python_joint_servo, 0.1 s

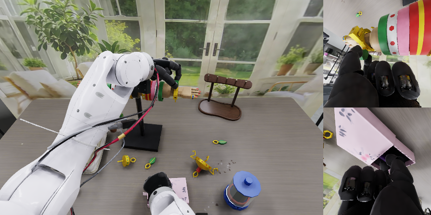R joints -74 -64 19 -103 -86 33 42, 338 11 26, -1 10 -99, -99 -13 0, 8, tips -10 -143 201, -1 -150 192, -10 -117 108, 4 -115 106, 15 -113 97. L joints 46 -87 -64 -80 56 4 -50, 592 -64 337, -12 -70 -71, 99 -12 -4, 15, tips -8 144 196, -1 154 181, -8 129 111, 4 125 96, 20 119 86. Camera 87 -21 690, 73 2 -68, 2 -100 -1
right.servo_j([-1.300, -1.116, 0.326, -1.800, -1.508, 0.576, 0.728])
right.gripper.move(0.008)
right.move_thumb(-0.010, -0.143, 0.201)
right.move_index(-0.001, -0.150, 0.192)
right.move_middle(-0.010, -0.117, 0.108)
right.move_ring(0.004, -0.115, 0.106)
right.move_little(0.015, -0.113, 0.097)
left.servo_j([0.797, -1.525, -1.118, -1.403, 0.971, 0.070, -0.864])
left.gripper.move(0.015)
left.move_thumb(-0.008, 0.144, 0.196)
left.move_index(-0.001, 0.154, 0.181)
left.move_middle(-0.008, 0.129, 0.111)
left.move_ring(0.004, 0.125, 0.096)
left.move_little(0.020, 0.119, 0.086)

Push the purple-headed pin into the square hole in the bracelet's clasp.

right.servo_j([-1.298, -1.128, 0.325, -1.796, -1.512, 0.577, 0.741])
right.gripper.move(0.001)
right.move_little(0.015, -0.113, 0.096)
left.gripper.move(0.000)
left.move_thumb(-0.009, 0.144, 0.196)
left.move_index(-0.001, 0.155, 0.181)
left.move_ring(0.004, 0.125, 0.097)
